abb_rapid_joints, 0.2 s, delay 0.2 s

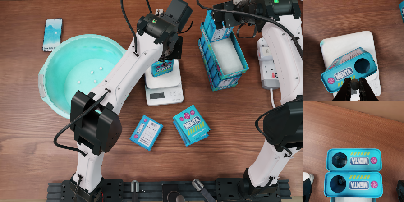R joints 6 114 114 -53 -7 -8, 513 -184 240, 57 17 -80, 27 -96 -1, 88. L joints -34 122 117 -67 -8 -25, 418 8 177, 33 -7 -94, -12 -99 3, 8. Camera 25 43 903, 30 1 -95, -1 -100 -2
T_ROB_R: MoveAbsJ [5.9,113.8,113.8,-53.3,-6.7,-8.4], vmax, fine, tool0;
T_ROB_R: g_MoveTo 87.8;
T_ROB_L: MoveAbsJ [-33.7,122.1,117.0,-67.0,-8.1,-25.0], vmax, fine, tool0;
T_ROB_L: g_MoveTo 7.8;

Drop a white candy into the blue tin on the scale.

T_ROB_R: g_MoveTo 88.2;
T_ROB_L: MoveAbsJ [-34.8,123.4,115.5,-64.2,-9.0,-23.8], vmax, fine, tool0;
T_ROB_L: g_MoveTo 0.0;
